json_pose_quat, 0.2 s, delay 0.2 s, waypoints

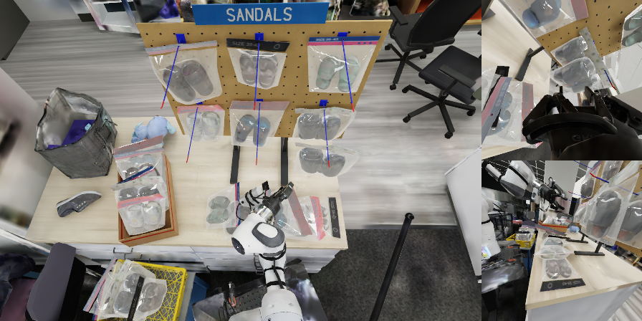R 423 -284 362, 52 -79 -31, -22 -48 85, 56. Camera 10 -1 1447, 48 -12 -87, -35 -94 -6
{"arm": {"position": [0.423, -0.284, 0.362], "rotation": [0.509, 0.809, 0.049, 0.290], "gripper": 0.056}}

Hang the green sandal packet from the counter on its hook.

{"arm": {"position": [0.447, -0.238, 0.320], "rotation": [0.483, 0.830, 0.005, 0.279], "gripper": 0.057}}
